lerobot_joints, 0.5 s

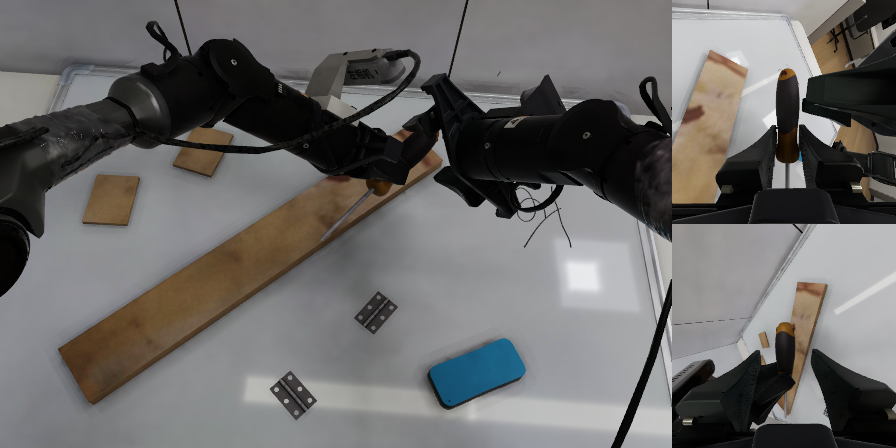R joints 20 95 -62 41 23 26, 400 -105 190, 51 47 -72, -44 -58 -69, 63. L joints -29 119 -90 -54 46 29, 382 -58 170, 7 -74 -67, -47 -62 63, 26. Camera 10 -23 704, 49 3 -87, 6 -100 0
{"right_j1.pos": 20.4, "right_j2.pos": 95.1, "right_j3.pos": -61.7, "right_j4.pos": 41.2, "right_j5.pos": 22.6, "right_j6.pos": 26.3, "right_grip.pos": 63, "left_j1.pos": -28.8, "left_j2.pos": 119.3, "left_j3.pos": -89.5, "left_j4.pos": -54.4, "left_j5.pos": 46.4, "left_j6.pos": 29.2, "left_grip.pos": 26}

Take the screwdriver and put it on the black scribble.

{"right_j1.pos": 21.9, "right_j2.pos": 99.0, "right_j3.pos": -62.3, "right_j4.pos": 45.3, "right_j5.pos": 18.4, "right_j6.pos": 22.9, "right_grip.pos": 62, "left_j1.pos": -28.8, "left_j2.pos": 119.2, "left_j3.pos": -89.5, "left_j4.pos": -54.4, "left_j5.pos": 46.4, "left_j6.pos": 29.2, "left_grip.pos": 0}
